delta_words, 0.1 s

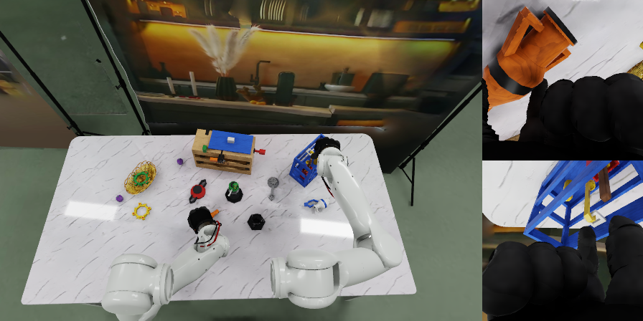R 324 1091 653, -49 85 21, -63 -17 -76, 22, tips 1 -130 191, 5 -172 192, 10 -130 121, 20 -128 110, 29 -125 98. L -167 1273 415, -2 100 0, -61 -2 79, 59, tips -60 120 183, -55 200 185, -16 137 116, -2 136 108, 9 134 100. Camera 1298, 0 87 50, 100 0 0

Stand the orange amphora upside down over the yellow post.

R right 0 tipaway 0 open 3t500500500 L right 0 tipaway 0 close 38t511509501i508492500
